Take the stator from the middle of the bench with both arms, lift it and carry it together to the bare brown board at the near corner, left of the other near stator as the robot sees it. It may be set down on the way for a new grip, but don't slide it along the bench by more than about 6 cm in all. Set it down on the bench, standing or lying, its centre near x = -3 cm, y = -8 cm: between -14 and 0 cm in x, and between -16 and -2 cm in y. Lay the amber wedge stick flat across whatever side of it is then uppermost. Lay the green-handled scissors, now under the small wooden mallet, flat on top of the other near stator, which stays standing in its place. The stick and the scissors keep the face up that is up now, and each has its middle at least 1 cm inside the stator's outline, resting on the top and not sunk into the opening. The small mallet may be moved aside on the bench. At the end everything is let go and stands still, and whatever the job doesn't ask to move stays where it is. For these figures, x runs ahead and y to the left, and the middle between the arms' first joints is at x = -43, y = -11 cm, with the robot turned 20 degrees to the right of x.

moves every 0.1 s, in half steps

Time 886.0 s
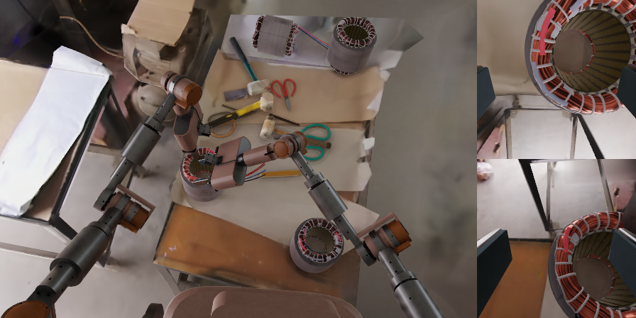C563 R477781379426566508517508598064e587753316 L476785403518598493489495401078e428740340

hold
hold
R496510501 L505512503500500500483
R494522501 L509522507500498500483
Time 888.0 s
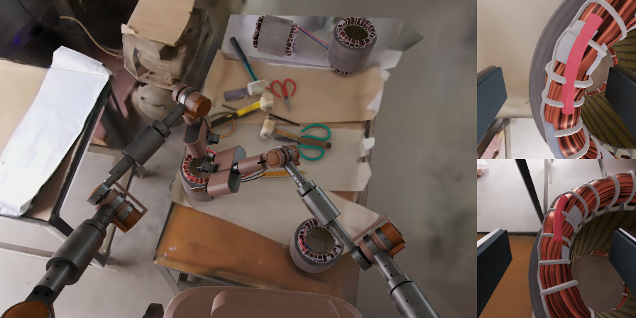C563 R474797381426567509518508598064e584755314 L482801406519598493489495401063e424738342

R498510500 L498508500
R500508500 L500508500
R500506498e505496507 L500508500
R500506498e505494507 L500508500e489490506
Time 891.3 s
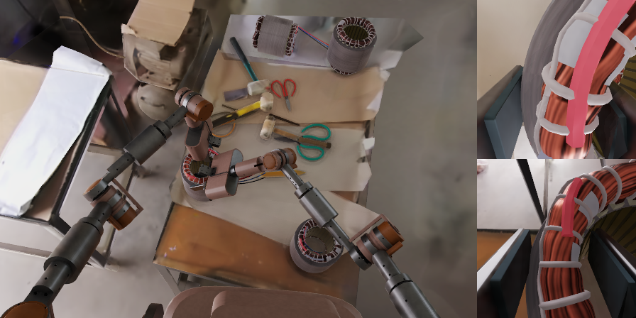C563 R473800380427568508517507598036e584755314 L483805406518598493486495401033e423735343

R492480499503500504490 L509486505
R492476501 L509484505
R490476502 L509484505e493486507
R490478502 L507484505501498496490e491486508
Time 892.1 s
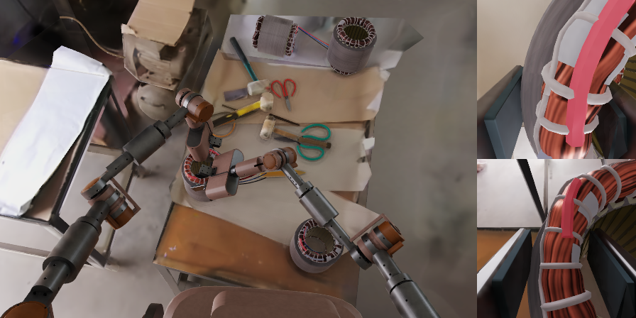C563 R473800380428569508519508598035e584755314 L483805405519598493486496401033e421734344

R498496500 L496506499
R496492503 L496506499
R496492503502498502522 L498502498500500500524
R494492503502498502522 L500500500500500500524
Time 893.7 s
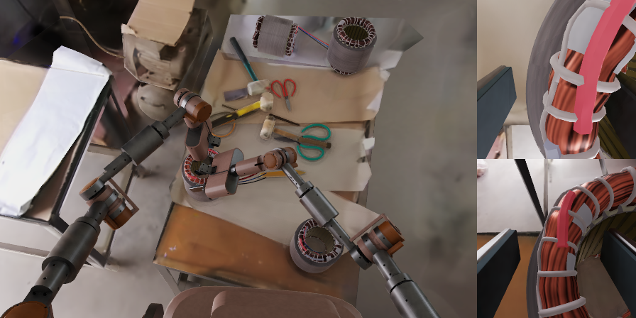C563 R473799380427567509519509598053e584755314 L483805406519598494488497401051e420735344

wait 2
R500502498 L498502500
R502504500 L498502498500498500500
R502506500
R502506500 L498500500500498500500
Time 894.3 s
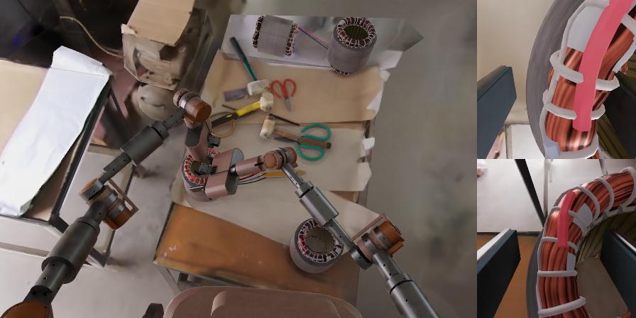C563 R473799380427567509519508598052e584755314 L483805406519598495489497401051e420735344

R502504498502498500500 L498500500498496502500
R502504500
R500504500
R502506500 L498500500500498500500
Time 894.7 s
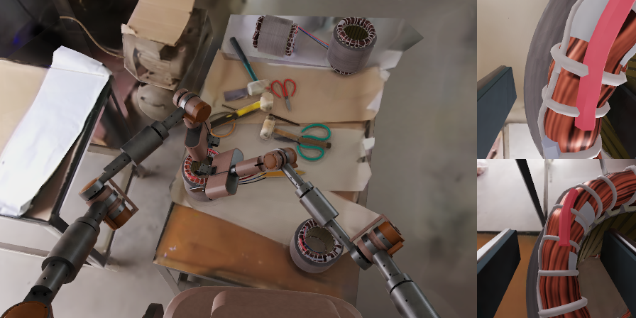C563 R473800380426567509518507598052e584755314 L482805406519598494491496401051e420735344

R502506498 Le490494504
R502506500 L498500498500496500500
R502506500
R502504500 L498502500498496500500
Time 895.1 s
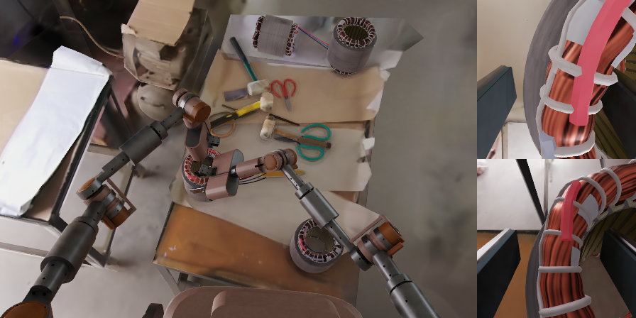C563 R473801380426567509518507598052e584755314 L482805406519598494492496400051e419734344

R500504500
hold
Re509498505
Re509498507
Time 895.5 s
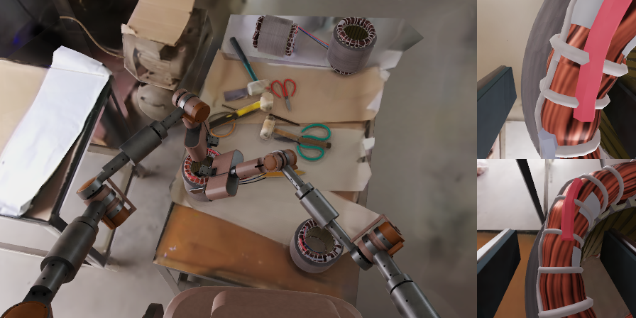C563 R473801380426567509518507598052e584755314 L481805406519598494493495400051e419734344

hold
hold
hold
R500500500500500500460 L500500500500500500460
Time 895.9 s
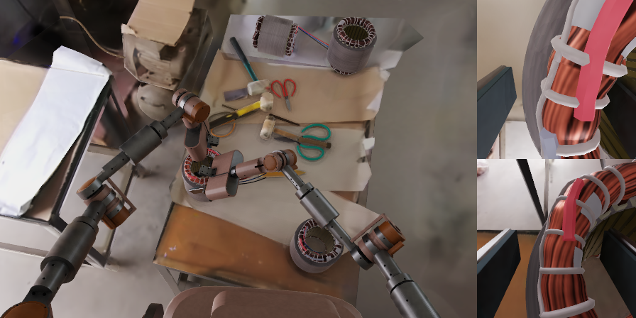C563 R473801380426567509518507598045e585755314 L481805406519598494494495400043e419734344

R500500500500500500460 L500500500500500500460
R502500498500500500464 L500500500502500500465
R500500500500500502464 L500500500502500500465
R500500500500500500464 L500500500500500500465
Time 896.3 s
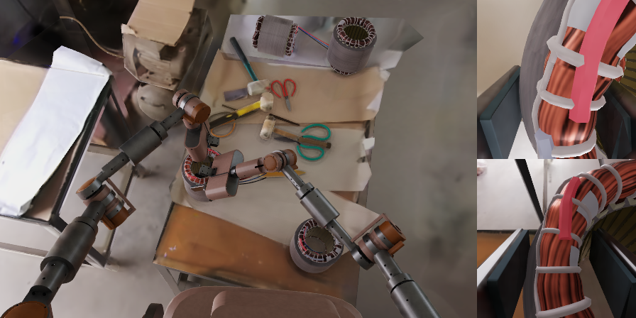C563 R473801380426567509519507598038e585755314 L481805406519598494494495400035e419734344

hold
hold
hold
hold
R498492500502498502490 L502494502
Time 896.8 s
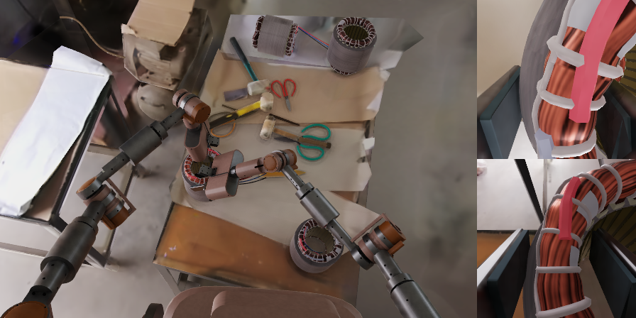C563 R473801380426567509519507598038e585755314 L481805406519598494493495400035e419734344

R494484501 L505490503
R494480501 L507488503502500500490
R494478499502498502490 L507486505
R491478497 L507486505
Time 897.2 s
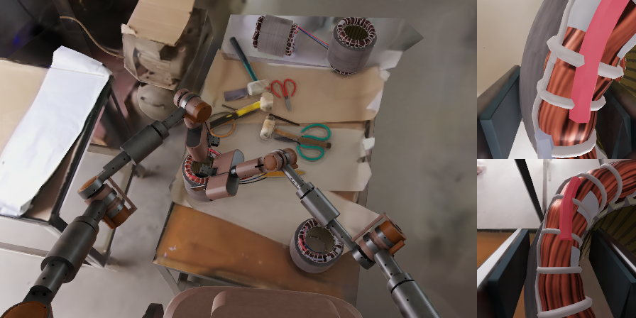C563 R473801380427568509519507598038e585755315 L482805406518598494494495400035e420734344

R490478500501498504490 L507484505504500497490
R490478502 L507484505
R490476500501500506490 L507484505
R488476500503500506490 L509482507
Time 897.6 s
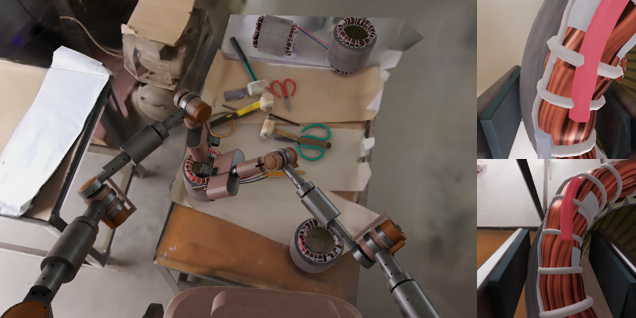C563 R474801380427568509519507598037e585755315 L482805406518598494496495400035e419734344

R488474502 L509482507
R488474500 L507482507
R490474500 L507480505504504497490
R490472500 L509478505504504497490
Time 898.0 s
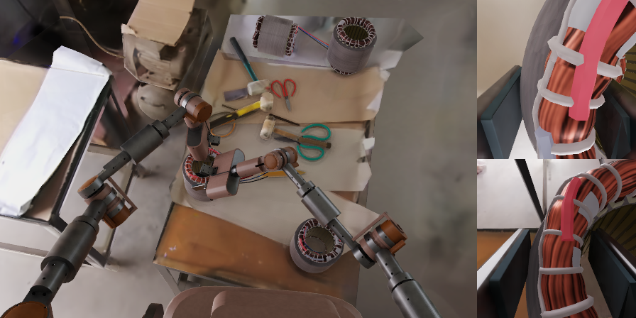C563 R474800380428568509520508598037e586754315 L482804406518598494496495400034e420733344

R490472500 L507478505504504497490
R489468498 L507476503504504497490
R489466496 L506472501504506497490
R488462488503498506490 L507468493502506498490
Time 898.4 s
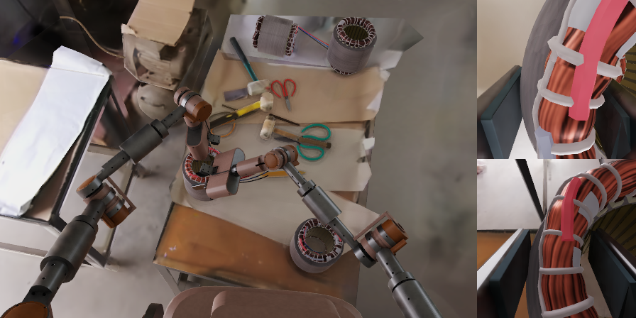C563 R474797379428568509520508598037e587754315 L482802405518598494497495400034e419733344

R489460482503498506490 L506466485502506498490
R489466484503498506490 L506472489504504497490
R489474480503496506490 L506480485504504497490
R490478473503496504490 L507484479504506497490
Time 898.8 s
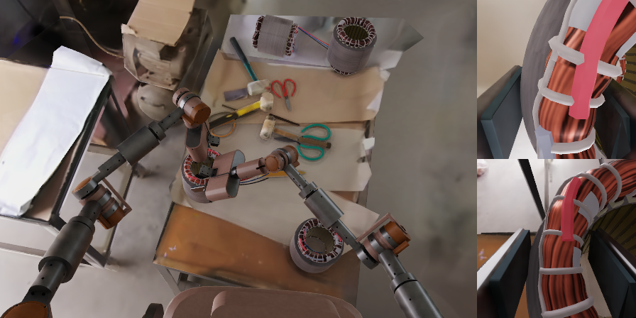C563 R474794376427568509520508598037e589756315 L482799402517598494497495400034e416735344

R491476469 L506484475504506497490
R489476467503498506490 L506484473504506497490
R489476469505498505490 L506482473504506497490
R491476469505496505490 L506482475503506495490
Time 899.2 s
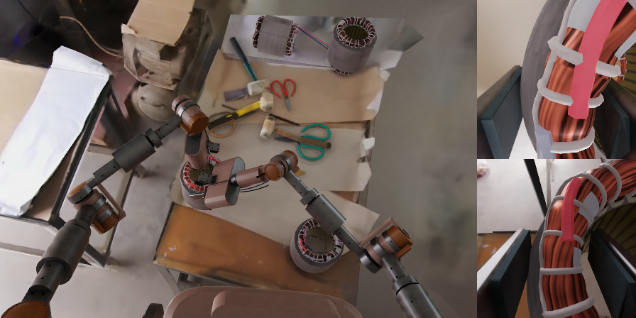C563 R474793370427568509520508598036e591759313 L482798396517598494497495400034e412738342

R489476469503496506490 L506484475503506495490
R491480481503496504490e511500504 L507484483502506498490
R489480480503496504490e511500504 L505486483502506498490
R490482473505496505490 L505486479504506497490
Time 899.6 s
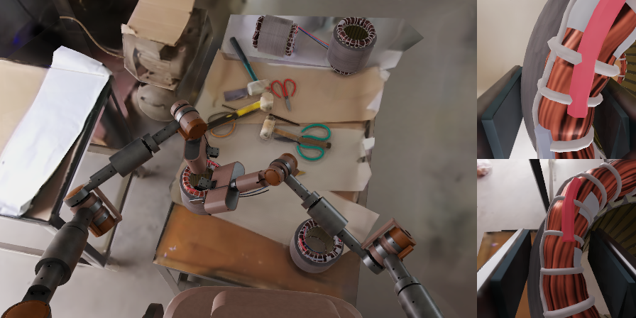C563 R473793365427568509520509598036e593760312 L481798392517598494497495400034e410740341

R491482469505498505490 L506488475504506497490e493524485
R489482467505496505490 L507490470504506497490e495526485
R489482467505496505490 L508488472503506495490
R491482469505496505490 L506488473503506495490
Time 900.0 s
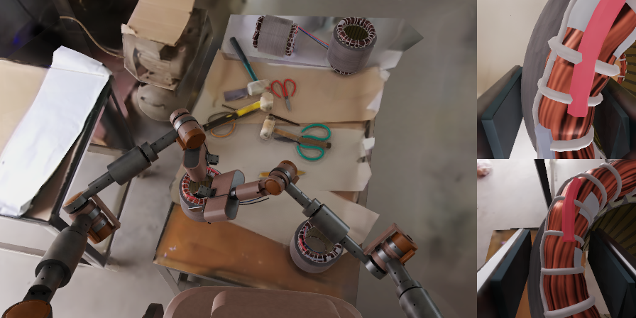C563 R473793359427568509521509597036e595763310 L481798386517598494498495400034e408744338

R489480467503496506490 L506488473503506495490
R489482467503496504490 L506488473504506497490
R489482469505496503490 L506488473504508497490
R489480467505496505490 L508488472503506495490
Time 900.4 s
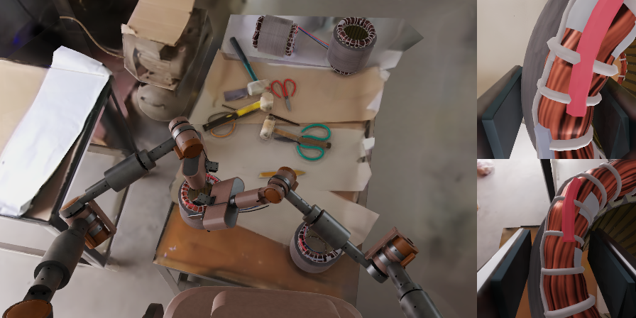C563 R473793354428568509521509597036e596765308 L481798380517598495497495400034e406747336

R491482467505496505490 L508488472501506496490e499522484
R491482467505496505490 L507488470502506498490e501522484
R489482467505496505490 L507488470503506495490
R489482467505494505490 L506488473503504495490
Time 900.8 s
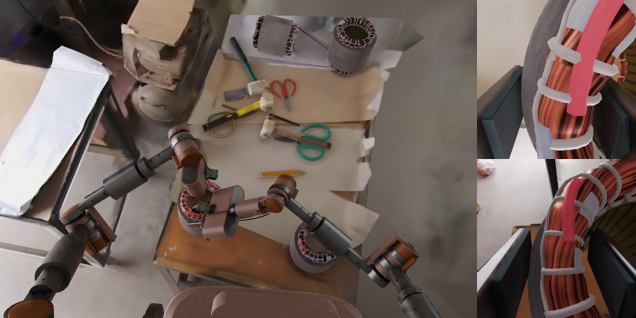C563 R473793348427568510521509597036e597767306 L481798374517598494497495400034e405751333

R489484467505494505490 L506490473503506495490
R491486467505496505490 L508492472504506497490
R491486467505496505490 L508494472504506497490
R489486467505496505490 L507494470501506496490
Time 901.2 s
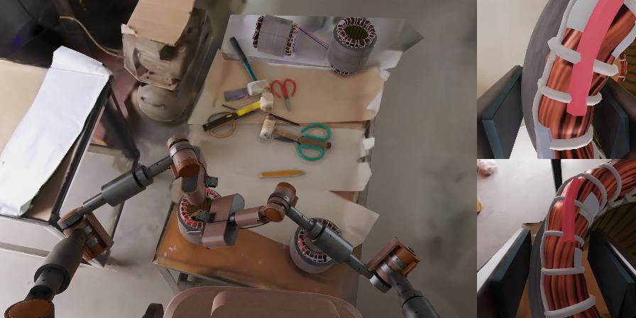C563 R473794342427568510521509597036e599769303 L481799368516598494497495400034e404754331

R489488467505496503490 L505494471501506496490e503524479
R489486467505494503490 L506494473503506495490e505526479
R491486467505494505490 L508494472503504495490
R490484477505496505490 L507490483503506495490
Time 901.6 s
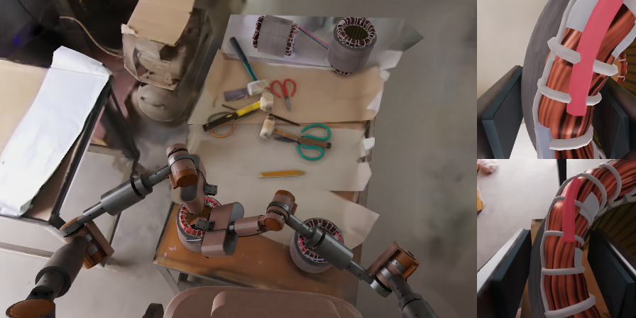C563 R473795336428568509521509597036e599771301 L481800362517598494497495400034e403758327

R489490482503496506490 L508496487503506495490
R489496484505496505490 L508502487503506495490
R489498482505496505490 L508506487504506497490
R488492486503496506490 L507500491502506498490e508516487
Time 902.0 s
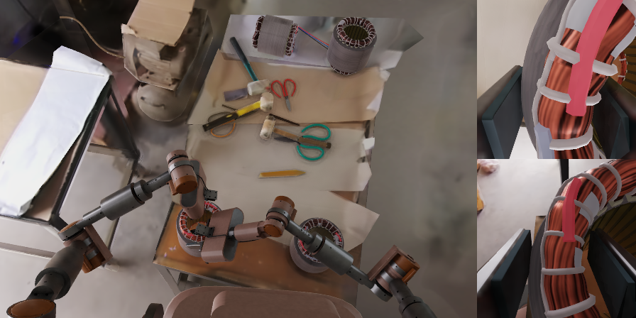C563 R473798333428568509521509597036e600773298 L480803360516599494497495400034e403760325

R489492492505496505490 L507498495501504496490e510516486
R489494494505496505490 L508500497503504495490
R489492494505494505490e493508485 L508498499503504495490
R489488496505494505490e491508485 L508494501503504495490
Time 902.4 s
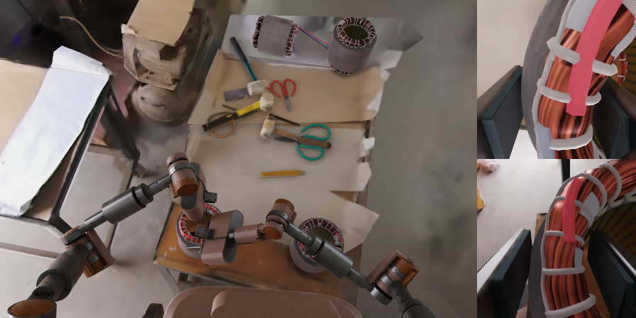C563 R473800333427568509521509597036e599774297 L480805359516599494497495400034e404762323

R489486498505496505490 L508494501503506495490
R489486498505496505490 L508494501503506495490
R489486498503496506490 L508494501503506495490
R489488498503496506490 L508494501503506495490e509510492
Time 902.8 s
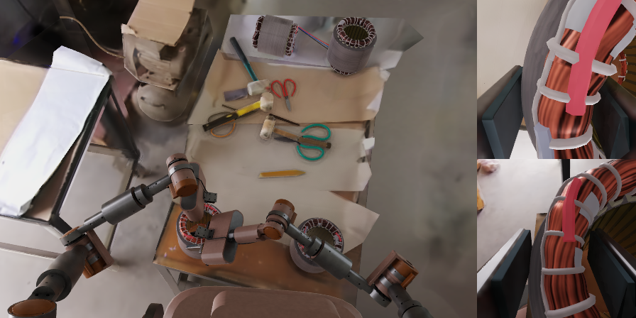C563 R473800333427568509521509597036e599775296 L480805359517598495497495400034e404763322

R489490498505496505490 L509496503501506496490e511510492
R491494497505496503490 L508498501501504496490
R494496499505496503490 L506498499
R493494497505496503490 L504496499
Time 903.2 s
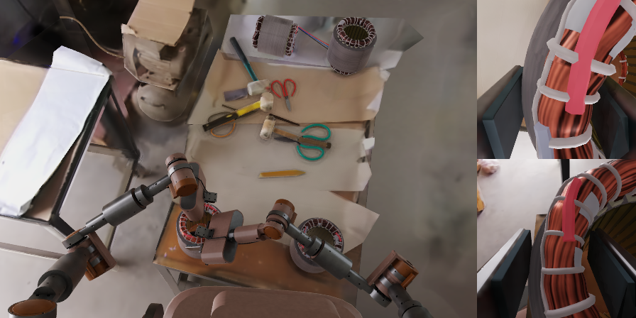C563 R473800333427568509521509597036e599775296 L480805359518598495496496400033e404764321

R494494499505496503490 L504496499
R494496499507494503490 L504498499
R494498499505494503490 L504500499502504500490
R496500499505496503490e496506490 L504500499
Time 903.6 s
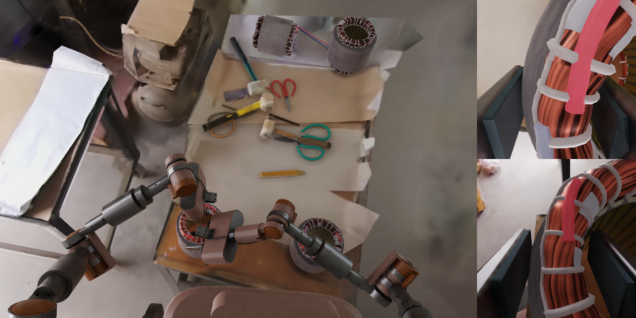C563 R473800333426567509521510597036e599775295 L481805359518598495496496400033e404764321

R496498501506496501490e494506489 L502500500
R496498501506496501490
R496498499504496501490 L502500498
R496498499504494501490
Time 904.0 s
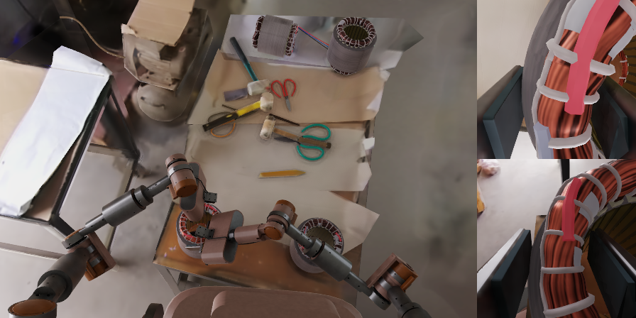C563 R472800333426567509521509597036e599775294 L480805359518598496496496400033e404764321

R496500499504494501490 L502500498
R498502500504496501490 L500502500
R498502500506496501490
R498504500506496501490 L502500500500504498490e505506495
